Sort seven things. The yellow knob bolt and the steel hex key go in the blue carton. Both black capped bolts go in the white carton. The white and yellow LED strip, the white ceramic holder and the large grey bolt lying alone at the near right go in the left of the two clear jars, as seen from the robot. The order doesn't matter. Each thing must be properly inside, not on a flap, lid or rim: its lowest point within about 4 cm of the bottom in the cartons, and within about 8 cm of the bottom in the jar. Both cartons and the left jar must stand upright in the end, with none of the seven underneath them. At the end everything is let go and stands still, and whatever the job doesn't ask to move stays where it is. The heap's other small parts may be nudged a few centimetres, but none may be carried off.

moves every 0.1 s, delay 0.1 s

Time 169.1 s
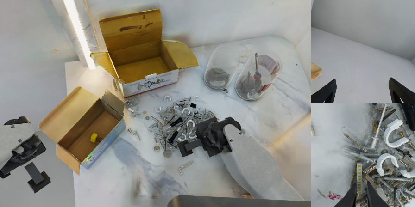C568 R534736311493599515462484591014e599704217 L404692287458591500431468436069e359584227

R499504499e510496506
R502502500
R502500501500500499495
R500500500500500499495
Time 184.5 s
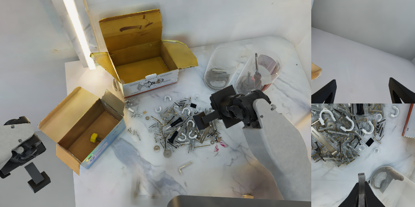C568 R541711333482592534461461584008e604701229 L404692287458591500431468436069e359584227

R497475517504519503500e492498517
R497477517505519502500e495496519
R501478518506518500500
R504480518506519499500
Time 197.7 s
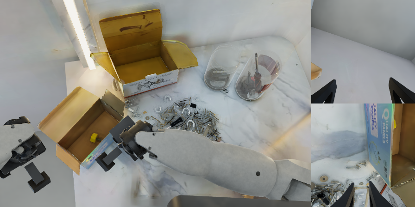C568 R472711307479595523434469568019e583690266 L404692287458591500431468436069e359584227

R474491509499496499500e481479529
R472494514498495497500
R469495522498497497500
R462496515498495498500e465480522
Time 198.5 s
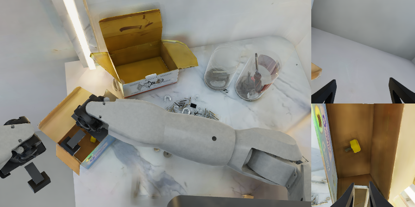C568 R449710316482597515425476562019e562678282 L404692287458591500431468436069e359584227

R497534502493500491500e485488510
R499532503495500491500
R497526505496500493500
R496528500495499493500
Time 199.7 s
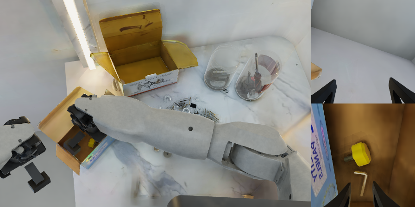C568 R450731316499600501423499563029e554675284 L404692287458591500431468436069e359584227

R500446503506499508500
R502449507510500514500e533482522
R521470503508500510500e545486519
R540488506505501504500
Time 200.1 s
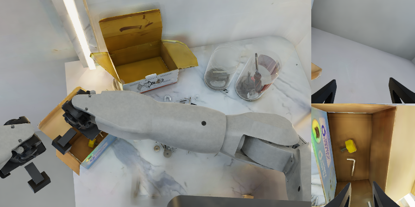C568 R447709314485598509423483561029e560669290 L404692287458591500431468436069e359584227

R540492509504501504500
R526497504502501502500
R519498500e523492506
R516496499501500501500e520490507
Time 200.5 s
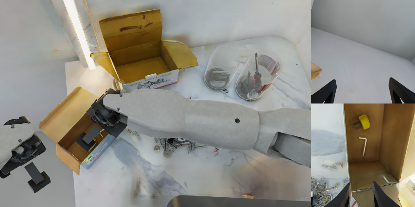C568 R461707317483597514425478562029e576667292 L404692287458591500431468436069e359584227

R517494500
R516494505
R514497505500501501500
R511498502
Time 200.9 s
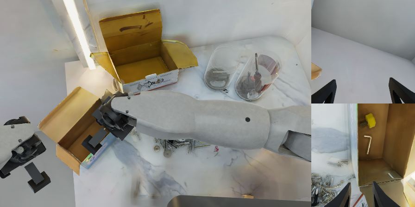C568 R465705316481597515424476561029e581665294 L404692287458591500431468436069e359584227

R509498500e512491505
R508499500e511489506
R510497502501500500500
R509496503
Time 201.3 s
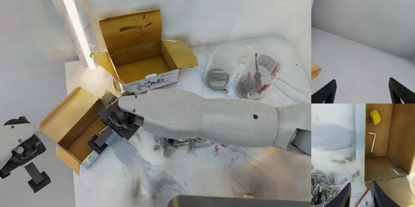C568 R468704315481597514424476561028e585663294 L404692287458591500431468436069e359584227

R506499501
R503500502
hold
hold
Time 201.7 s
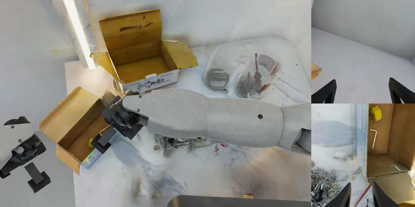C568 R470704316481597515425476561028e587663294 L404692287458591500431468436069e359584227

Re501500500
Re502503498
R502501501500499501500e503506495
R503503500e504510492
R505507497498498501500e505515488
R506509496498498501500e505518486
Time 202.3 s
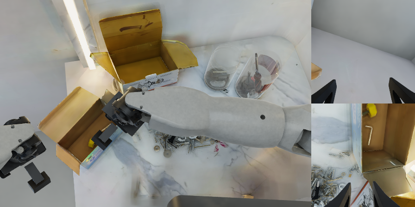C568 R470702318478596516425473560028e588664293 L404692287458591500431468436069e359584227

R508511495497498500500e505520483
R510511497498498500500e505521482
R511512498498498501500e506522480
R513514497498498500500e507523477
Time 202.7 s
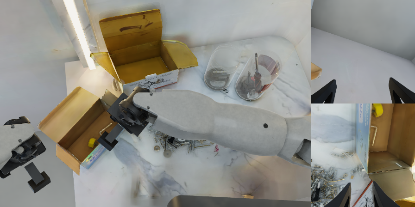C568 R472705318477596514424473559029e589670288 L404692287458591500431468436069e359584227

R516517497497498499500e507524475
R517518497497498499500e507524474
R519519497498498499500e508523472
R522520497498498498500e509523471
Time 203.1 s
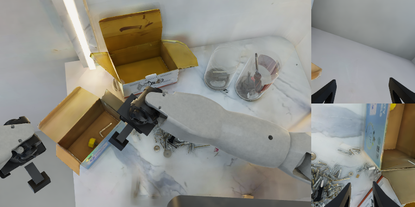C568 R479709319476596512422474556028e592680278 L404692287458591500431468436069e359584227

R524522496498498498500e509522470
R525522496498499498500e509521470
R527523495498499497500e509519470
R528523495498499496500e508518470
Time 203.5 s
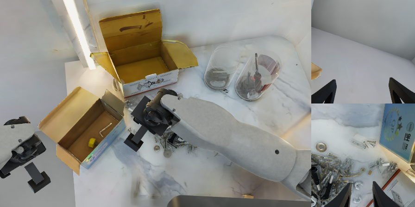C568 R488716319479597511420476555028e595687267 L404692287458591500431468436069e359584227

R527523494498499496500e507516471
R526522494498499496500e507514472
R526521493498499496500e507512474
R525519493498500496500e507511476
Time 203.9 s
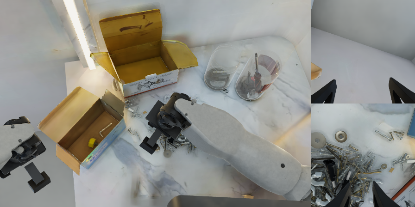C568 R499723319483598509418481554028e597693257 L404692287458591500431468436069e359584227

R523517493498500497500e506509478
R519515493498499497500e505508481
R516513494499499497500e504506484
R512510495e502504488
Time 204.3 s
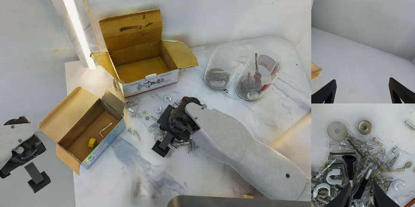C568 R508729317488599508417485554028e599696249 L404692287458591500431468436069e359584227

R507506496e502503492
R503503497e500501496
R501502498
R500501498
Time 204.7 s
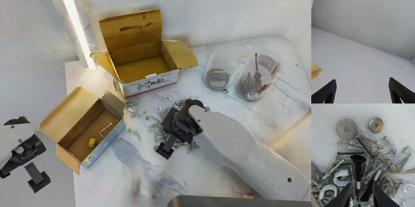C568 R510731317489599507417486554028e600697247 L404692287458591500431468436069e359584227

R500501498
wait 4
R500503499
R500506499
R500508499e508493510
R499509499e511491513
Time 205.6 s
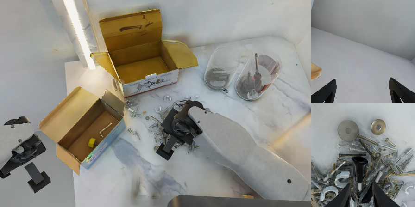C568 R510731316489599507417487554028e600697246 L404692287458591500431468436069e359584227

R503506502
R504502508
R501504505e506493512
R500507503e508491513
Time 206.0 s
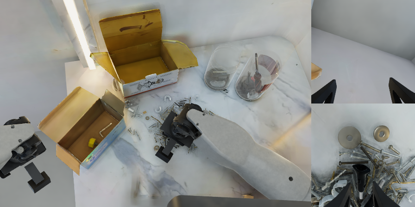C568 R509735315488599507416486553028e603695248 L404692287458591500431468436069e359584227

R503507504
R503503507
R502502504
R501500503e503495507
